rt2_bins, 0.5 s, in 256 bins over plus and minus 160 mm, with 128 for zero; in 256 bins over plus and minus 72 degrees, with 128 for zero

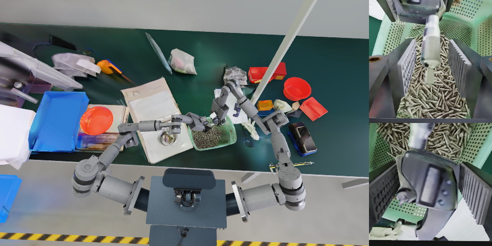R 487 -168 161, -1 0 -100, 78 62 0, 52. L 445 -116 169, 26 -58 -77, -91 -42 1, 31. Camera -131 14 1319, 45 1 -89, 5 -100 1

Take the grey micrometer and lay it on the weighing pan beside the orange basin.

0 128 129 128 128 128 128 219 128 127 126 128 128 127 255
